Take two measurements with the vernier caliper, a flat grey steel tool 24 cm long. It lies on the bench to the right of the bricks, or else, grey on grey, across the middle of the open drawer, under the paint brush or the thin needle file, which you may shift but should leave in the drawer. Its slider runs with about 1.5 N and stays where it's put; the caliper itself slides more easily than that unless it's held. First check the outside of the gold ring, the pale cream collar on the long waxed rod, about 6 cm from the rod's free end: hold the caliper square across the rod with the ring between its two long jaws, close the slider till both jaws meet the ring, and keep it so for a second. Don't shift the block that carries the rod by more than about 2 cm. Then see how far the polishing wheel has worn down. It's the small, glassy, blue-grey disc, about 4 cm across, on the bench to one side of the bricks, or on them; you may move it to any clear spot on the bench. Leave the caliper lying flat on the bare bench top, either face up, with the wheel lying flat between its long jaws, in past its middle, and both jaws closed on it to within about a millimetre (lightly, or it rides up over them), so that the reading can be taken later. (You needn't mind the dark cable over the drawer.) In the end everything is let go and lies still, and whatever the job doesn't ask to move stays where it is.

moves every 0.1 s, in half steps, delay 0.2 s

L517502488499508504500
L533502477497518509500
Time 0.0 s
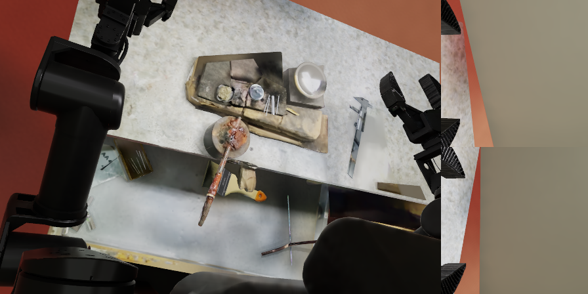C566 R653623324488527596599502512105e638647200 L522654371529525592596500470105e489651231

L554504464495532516500e426484517
L563502459492542521500e407474532
L565502454491548526500
L573496454493548525500
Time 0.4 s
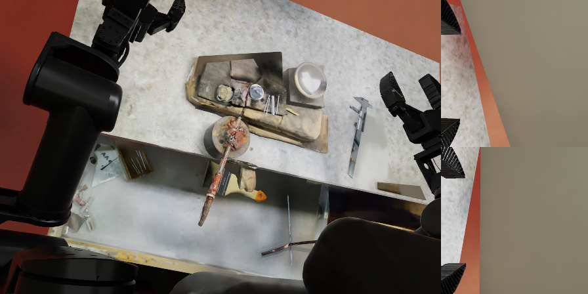C566 R653623324488527596599502512105e638647200 L529656366541531586589506455105e481649233

L573500452495548525489
L575500451493548525489
L572502450493548525482
L575496451495548525487
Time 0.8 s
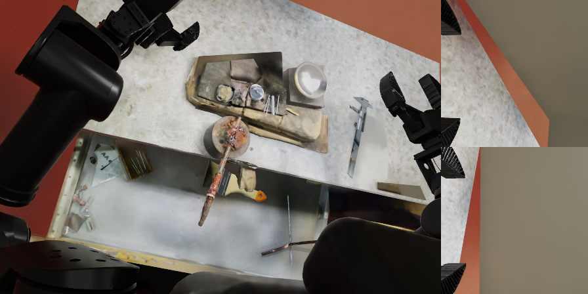C566 R653623324488527596599502512105e638647200 L543657356560545566567516428102e468643242

L571502452493548525484
L569504453491548526490
L568504455493546525486
L568504455493546525490
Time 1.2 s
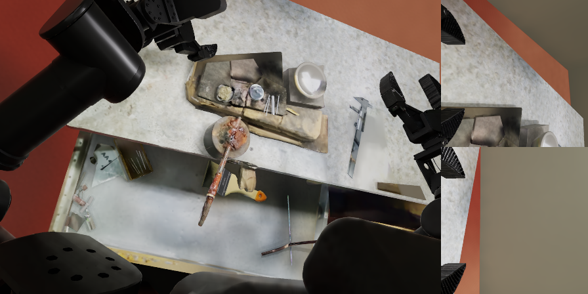C566 R653623324488527596599502512105e638647200 L557657345570559540535520409083e463633257

L569504453493546525488
L570502455495548525492
L571502452493548525495
L568504455493546525500
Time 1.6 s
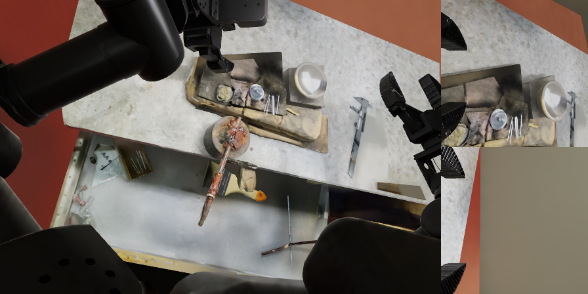C566 R653623324488527596599502512105e638647200 L571658335567573513500517402069e468624273

L566502458493548525500
L563504459493548525500
L552504467497540522500
L543504471497532518500
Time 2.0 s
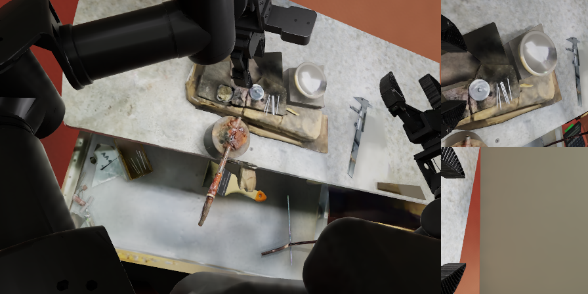C566 R653623324488527596599502512105e638647200 L585659324554583486464508407066e482614285

L531504480498520513500
L527502485499514509500
L512502492499506504500
L504502499
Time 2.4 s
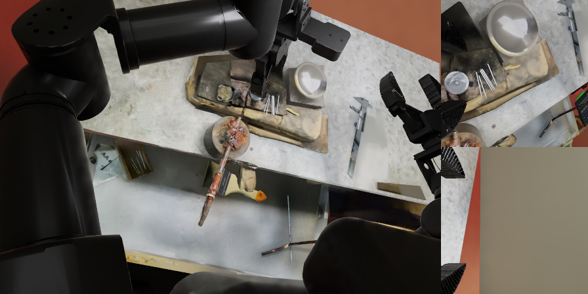C566 R653623324488527596599502512105e638647200 L593659319541588475445501416066e495608291

hold
hold
hold
L497506497
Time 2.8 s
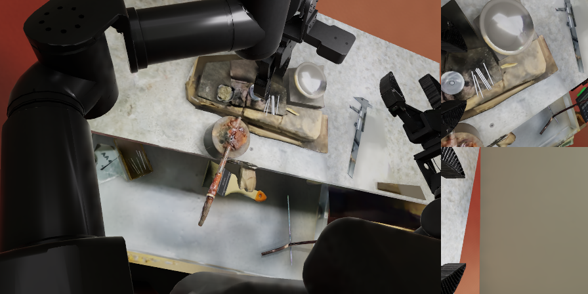C566 R653623324488527596599502512105e638647200 L594660318539588474444500417066e497607291

L496512495
L496514493
L495516491498502501495
L495514491498502501495
L495516491
L496516493
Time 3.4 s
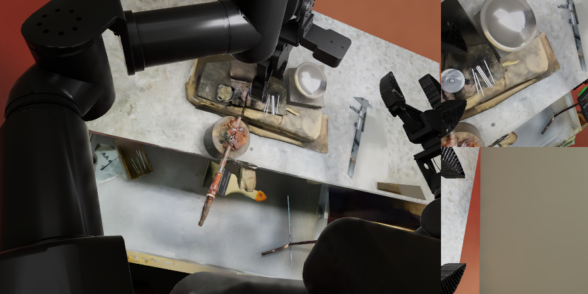C566 R653623324488527596599502512105e638647200 L593662317539588474444500417064e496608291

L496516493
L498516494
L499516496
L499518496e498496501
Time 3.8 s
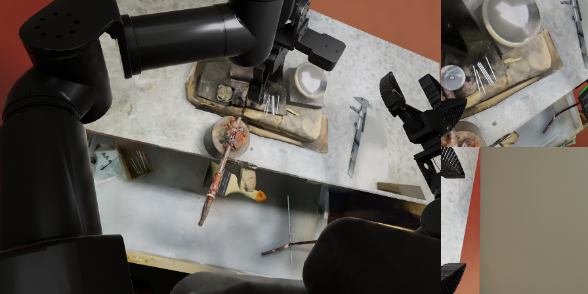C566 R653623324488527596599502512105e638647200 L593664316539588473444500417062e496609290

L499518498e497496503
L496512501
L498508501
L500508500
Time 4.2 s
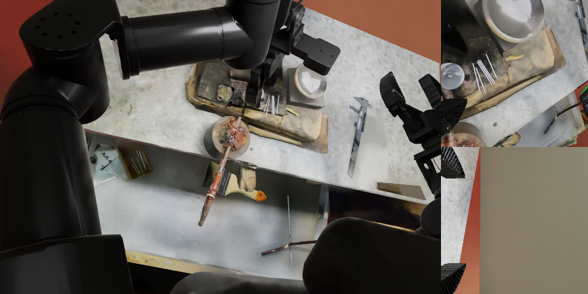C566 R653623324488527596599502512105e638647200 L593668316539588473443500418062e495610290

L498510501
L499510498
L499510498
L499510498
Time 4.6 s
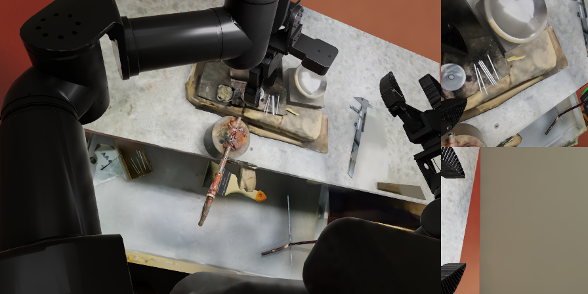C566 R653623324488527596599502512105e638647200 L593669316539588473444500417062e495610290

L499510498
L499512498
L500500500
hold
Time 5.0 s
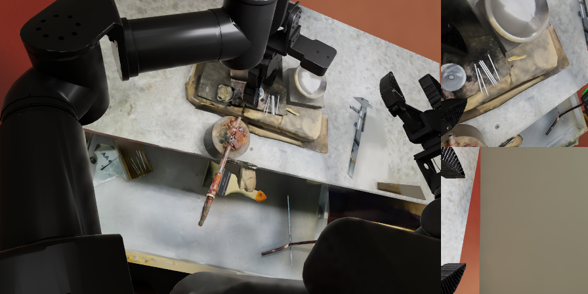C566 R653623324488527596599502512105e638647200 L593669316539588473443500418062e495610290

hold
hold
L498498501500500500481
L496494501500500500481
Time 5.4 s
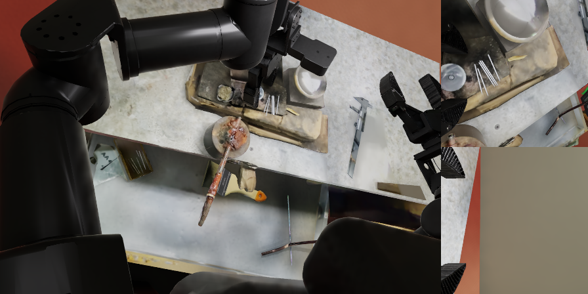C566 R653623324488527596599502512105e638647200 L593669316539588473443500418062e495610290

L498496501500500500468
L498498501500500500477
L498500501500500500485
L500502500500500500489
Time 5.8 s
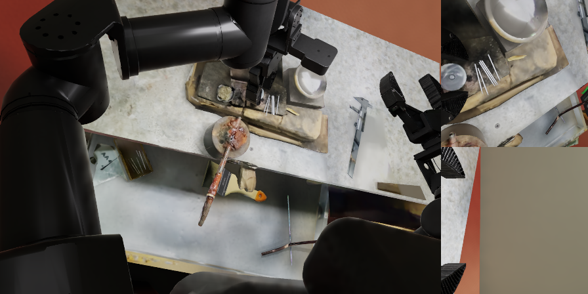C566 R653623324488527596599502512105e638647200 L592669316539588473443500418040e495610290

L500502500500500500489
L498500501500500500489
L498488501
L500478500
L503458501
L505442503
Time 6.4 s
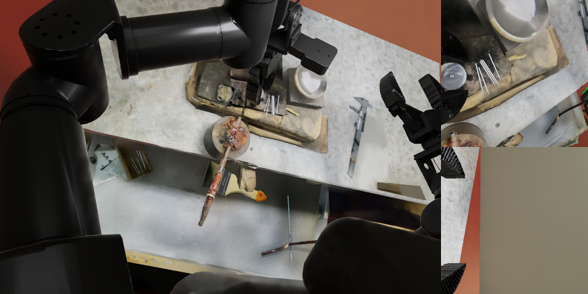C566 R653623324488527596599502512105e638647200 L592668316538588473443499418039e495609290

L504454505
L503478503
L502492499
L502494499
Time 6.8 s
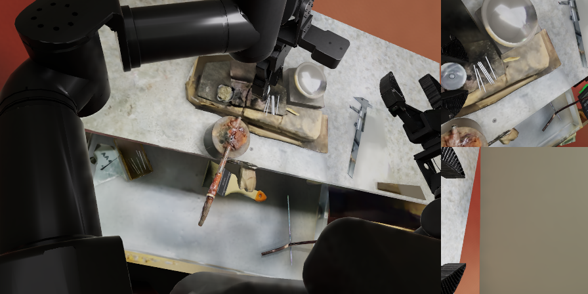C566 R653623324488527596599502512105e638647200 L592661316538589473443500418039e495606291

L503494501
L503494501
L502496499
hold
hold
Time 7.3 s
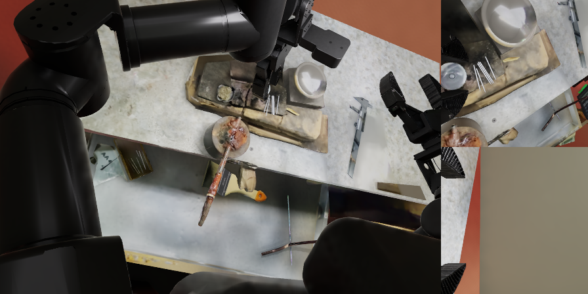C566 R653623324488527596599502512105e638647200 L592661316538588473443500418039e494606291

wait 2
L476498510
L451498518
L425498528
L414500527
L402502529
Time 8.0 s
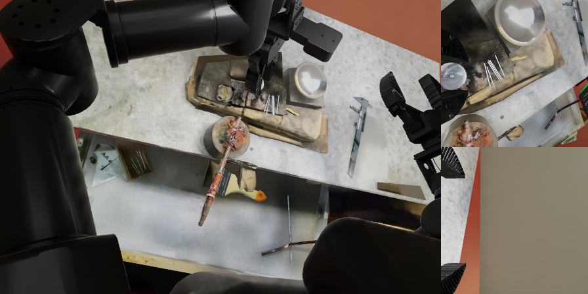C566 R653623324488527596599502512105e638647200 L586660319538588473443500418039e489606291

L396502531
L395504532
L395508532
L395518533
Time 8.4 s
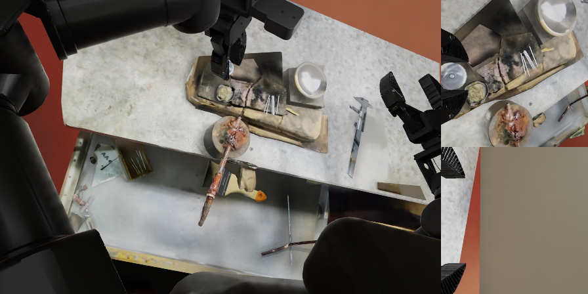C566 R653623324488527596599502512105e638647200 L566659325539588473443500418039e475604288

L395526533
L400538530
L406544528
L417548522
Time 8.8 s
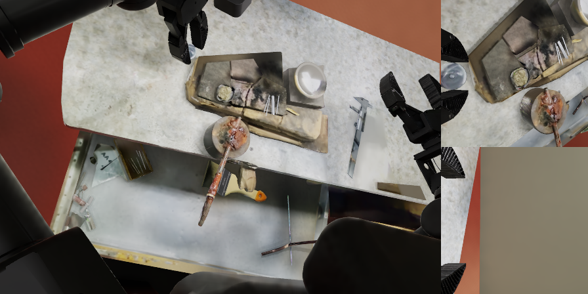C566 R653623324488527596599502512105e638647200 L546662331539588473442501418039e464603284

L424548520
L440542515
L452536513
L467528508
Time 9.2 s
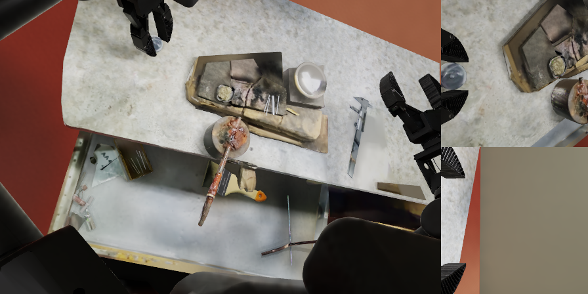C566 R653623324488527596599502512105e638647200 L531671336539588473443500418039e460604281

L475522506
L486514502
L494510500
L497506497
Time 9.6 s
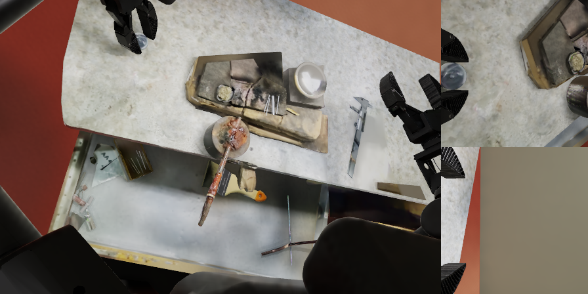C566 R653623324488527596599502512105e638647200 L525675338539588473443500418039e459605280

L497506497
L499506496
L499504498
L497504499
hold
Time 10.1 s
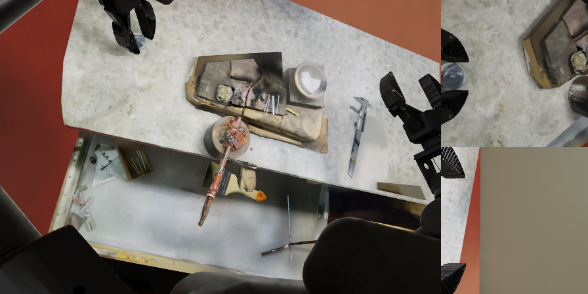C566 R653623324488527596599502512105e638647200 L524675338539588473443500418039e459605280

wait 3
L499506498500498500490
L499510498
L499512498
L499512498
L501510497
L501508497
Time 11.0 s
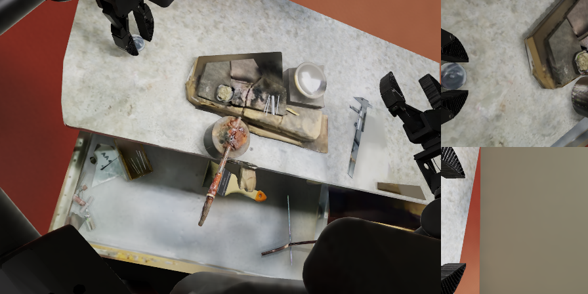C566 R653623324488527596599502512105e638647200 L524677338539588474444500417039e459606279

L502508499
L502508499
L502508499
L502506499
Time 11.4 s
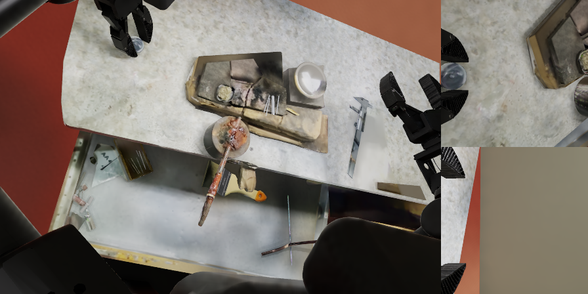C566 R653623324488527596599502512105e638647200 L523679337539588474444500417039e460607279

L502508499
L500500500
hold
hold
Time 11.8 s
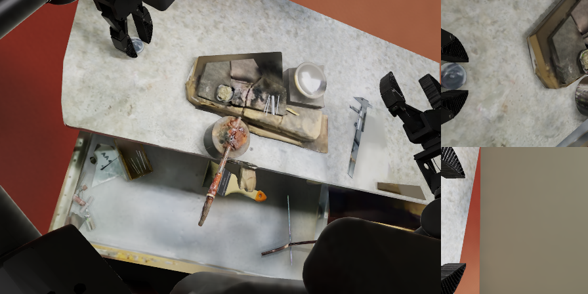C566 R653623324488527596599502512105e638647200 L523679337539588474444500417039e460607279

hold
L500500500500500500520
L500500500500500500520
L500484500500500500522
L500470500500500500513
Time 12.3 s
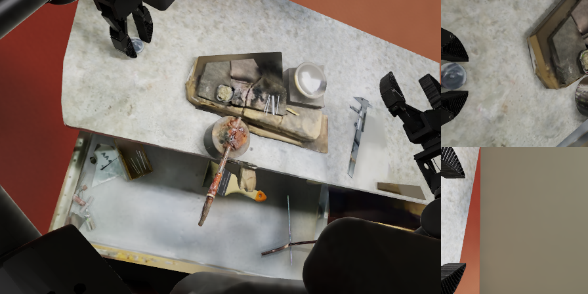C566 R653623324488527596599502512105e638647200 L523679338539588474444500417046e460607279

L503442501502500499507
L504424505
L504444507
L504476507
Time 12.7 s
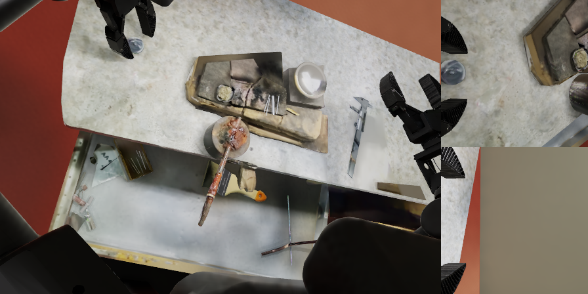C566 R653623324488527596599502512105e638647200 L523673336538588473444499417063e458605279

L503492503
L501494504
L501494504
L503494503
L503494503
L501496502
hold
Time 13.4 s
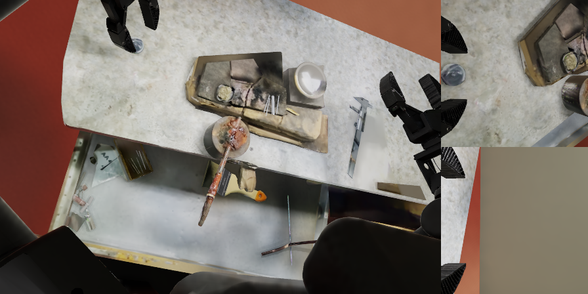C566 R653623324488527596599502512105e638647200 L523669337539588474444500417063e457603279

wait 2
R511524496496504499500
R525546492490510501500
R534568489482518502488
R537574490476522503488
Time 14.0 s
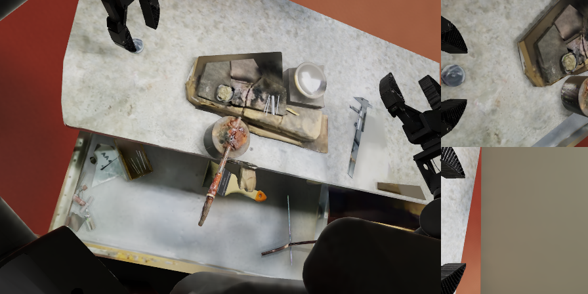C566 R655625323490528595599501510105e637647200 L523669337539588474444500417063e457603279

R533576492480520502464
R536572493487516500469e497498478
R541584489482518502474e506496486
R553592483472524503488
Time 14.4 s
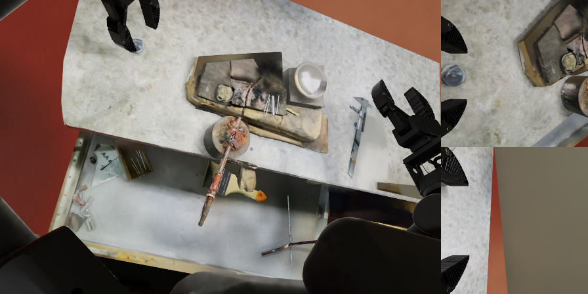C566 R663639322503541591600503495083e636648200 L523668337539588474444500417063e457603279

R556586484468524504495
R556578486468522504500
R553566487472520505500
R547556489476516503500
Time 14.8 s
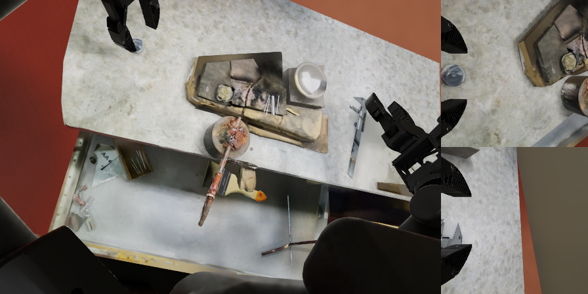C566 R673658318516558580598502479064e637647202 L523668337539588474444500417063e457603279

R537542492484510503500e522490522
R530532495490506501500
R520516496494504500500
R508504499
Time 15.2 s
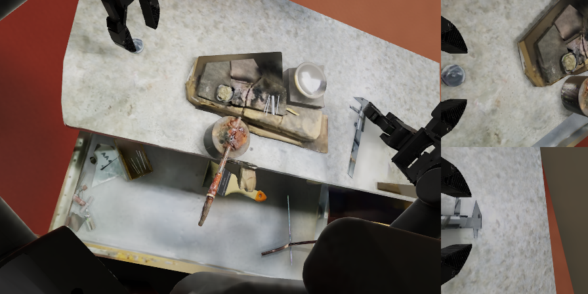C566 R682668316522570568595500469064e640646209 L523668337539588474444500417063e457603279

hold
hold
hold
R499506498500500500494
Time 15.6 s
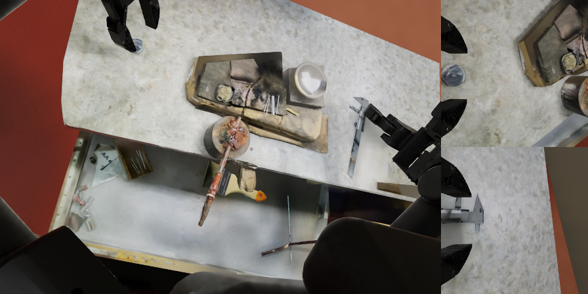C566 R683670315523571567595500468064e641646209 L523668337539588474444500417063e457603279

R497512497500500500494
R494516495500500500495
R492516496501500502492
R494516495501500502493
R494516495500500500495
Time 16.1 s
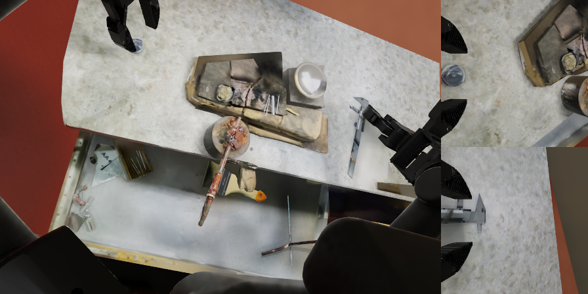C566 R683671315523571567595500468058e640646208 L523668337539588474444500417063e457603279

R494516495500500500492
R492518496500500500494e507498481
R494516495500500500495e508496481
R499516492498502501492
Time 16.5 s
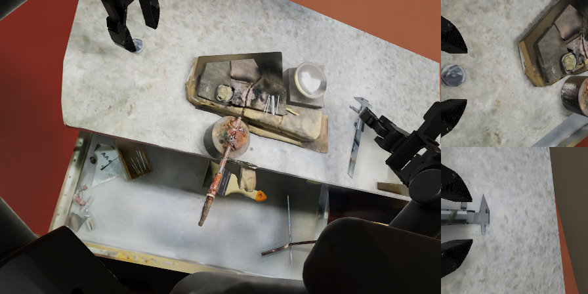C566 R682674315523570567595500468049e639647206 L523668337539588474444500417063e457603279

R496516495500502500493
R495516497501500502495e503498482
R494514495e512494484
R503508495
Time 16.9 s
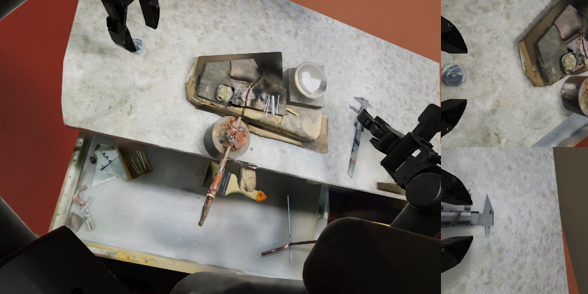C566 R681676314523570567595500467041e640646203 L523668337539588474444500417063e457603279

R503506497
R502508499
R500508500
R500508500
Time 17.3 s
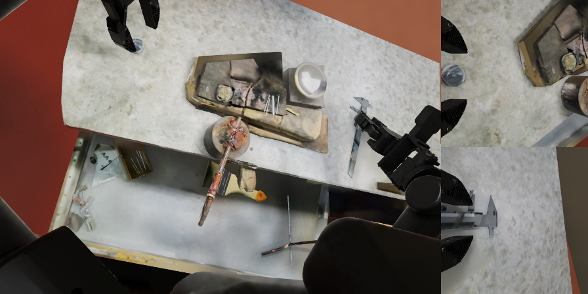C566 R681678314523570567595500468041e641646201 L523668337539588474444500417063e457603279

R499506498e513492488
R497508499e517492486
R503508497
R499510498
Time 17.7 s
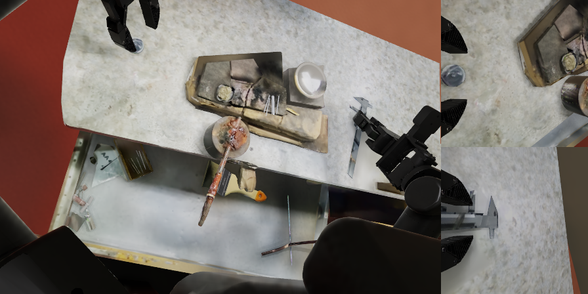C566 R681679314523570567595501468041e642645200 L523668337539588474444500417063e457603279

R500500500
hold
hold
hold
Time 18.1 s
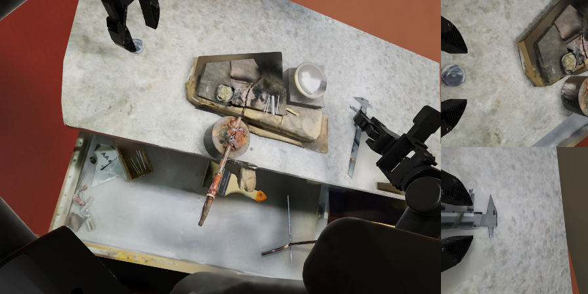C566 R681679314523570567595500468041e643645199 L523668337539588474444500417063e457603279

R500502500502500499460
R500500500502500499460
R499502498500500500470
R499502498500500500477
